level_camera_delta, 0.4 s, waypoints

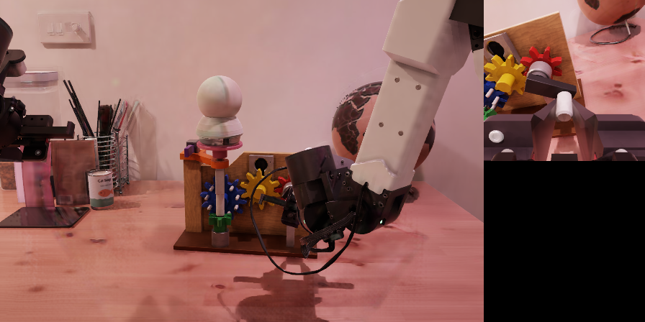R 112 259 698, 3 33 94, 96 27 -13, 18. L -288 135 582, 1 57 82, -100 0 2, 30. Camera 350, 0 23 97, 100 0 0

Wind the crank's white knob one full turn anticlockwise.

R506477500501501500482 L500500500500500500499
